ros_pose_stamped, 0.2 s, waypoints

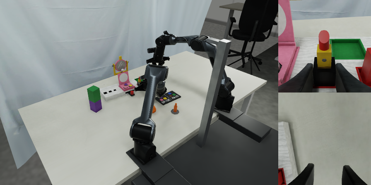R 479 -190 107, 24 -6 -97, -27 -96 0, 30. L 453 -36 47, 96 -6 -26, -6 -100 -1, 24. Camera -481 634 722, 69 -48 -54, -58 -82 0
right_pose: {position: {x: 0.4793, y: -0.1895, z: 0.1070}, orientation: {x: 0.983, y: -0.135, z: 0.125, w: 0.015}}
right_gripper: {position: 0.0303}
left_pose: {position: {x: 0.4531, y: -0.0356, z: 0.0469}, orientation: {x: 0.793, y: -0.026, z: 0.608, w: 0.017}}
left_gripper: {position: 0.0238}

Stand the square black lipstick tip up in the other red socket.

right_pose: {position: {x: 0.4793, y: -0.1894, z: 0.1069}, orientation: {x: 0.983, y: -0.135, z: 0.125, w: 0.015}}
right_gripper: {position: 0.0305}
left_pose: {position: {x: 0.4537, y: -0.0367, z: 0.0486}, orientation: {x: 0.793, y: -0.027, z: 0.608, w: 0.018}}
left_gripper: {position: 0.0367}
